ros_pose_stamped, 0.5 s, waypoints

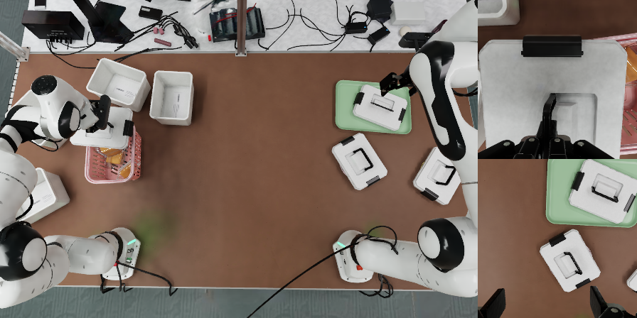R 528 -516 477, -7 -1 -100, 0 -100 1, 89. L 496 558 248, 1 2 -100, -100 7 -1, 8. Camera 142 -3 1302, 19 0 -98, 1 -100 0
right_pose: {position: {x: 0.5281, y: -0.5157, z: 0.4772}, orientation: {x: 0.999, y: 0.001, z: -0.036, w: 0.007}}
right_gripper: {position: 0.0888}
left_pose: {position: {x: 0.4959, y: 0.5577, z: 0.2481}, orientation: {x: -0.681, y: 0.732, z: 0.006, w: 0.011}}
left_gripper: {position: 0.0083}

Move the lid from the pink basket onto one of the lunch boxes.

left_pose: {position: {x: 0.5954, y: 0.5667, z: 0.2414}, orientation: {x: -0.665, y: 0.747, z: 0.000, w: 0.000}}
left_gripper: {position: 0.0000}
